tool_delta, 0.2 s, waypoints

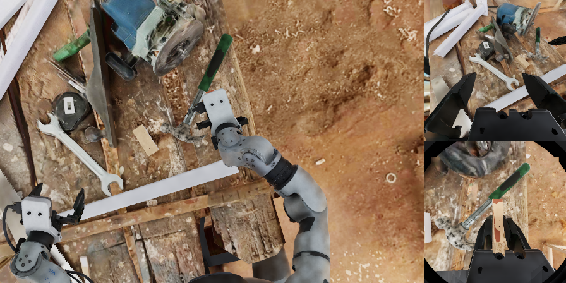R 13 1140 156, -21 76 61, 95 0 32, 17. L -301 1042 -29, 16 58 80, 99 -8 -14, 82. Camera 1195, 1 100 7, 100 -1 0

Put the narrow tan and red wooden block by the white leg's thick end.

R494503493501500499483 L500500500
